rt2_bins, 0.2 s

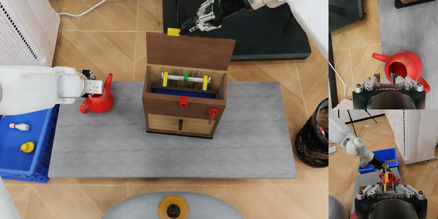R 621 -23 606, -1 80 -60, 98 -12 -18, 22. L 636 281 295, 52 -5 -85, -85 8 -53, 27. Camera 84 27 1233, 43 0 -90, 0 -100 0

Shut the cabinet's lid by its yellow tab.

0 128 131 126 128 128 128 199 128 128 128 128 128 128 186
